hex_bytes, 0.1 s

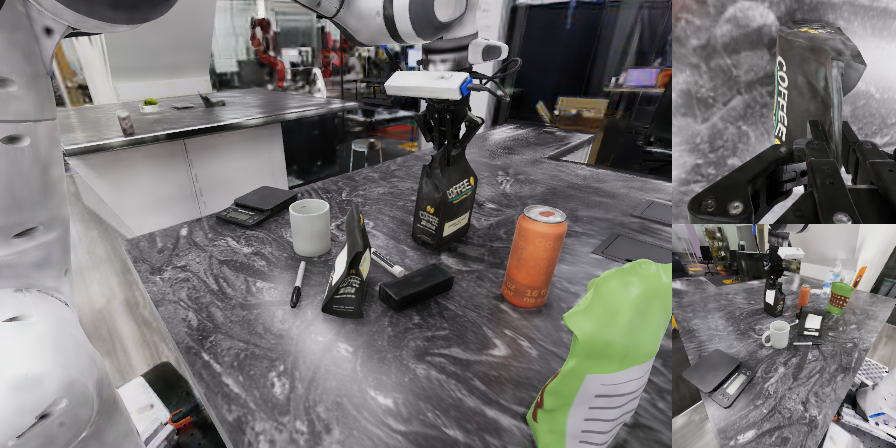R 210 205 668, 12 99 12, -68 -1 74, 16. Camera 386, -2 46 89, 100 3 0

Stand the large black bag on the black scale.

8057FB801800800800FFE
